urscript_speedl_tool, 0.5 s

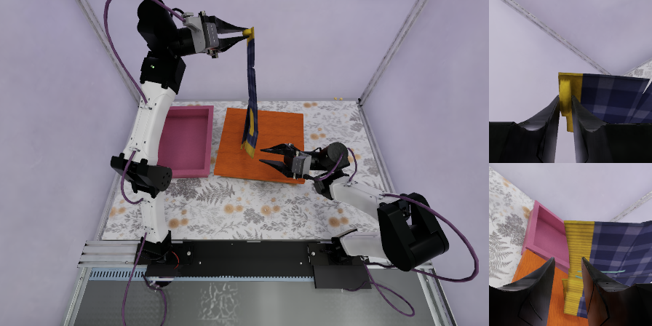R 56 580 364, -99 -11 -2, 7 -72 69, 29. L -4 304 547, 99 -14 8, 16 79 -59, 12. Camera 846, -1 86 51, 100 1 0

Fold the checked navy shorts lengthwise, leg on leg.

speedl(in_tool([-0.002, 0.005, 0.036, 0.00, 0.00, 0.00]), a=5) # right
rq_move(176) # right
speedl(in_tool([0.000, 0.000, 0.000, 0.00, 0.00, 0.00]), a=5) # left
rq_move(255) # left
